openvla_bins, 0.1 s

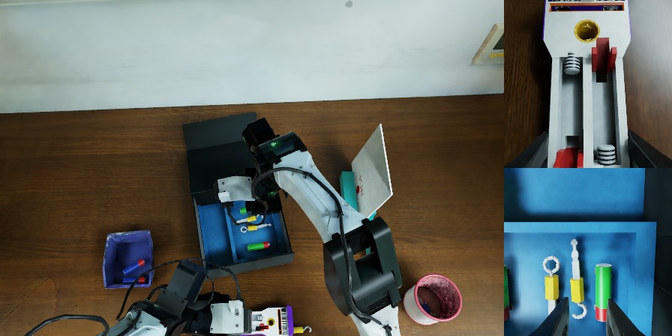R -3 88 935, -29 49 82, -18 -87 45, 24. L -36 326 871, 64 35 68, 3 88 -48, 44. Camera 941, -1 -47 -88

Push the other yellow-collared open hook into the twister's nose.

127 128 128 129 128 128 60 128 128 128 128 128 128 74
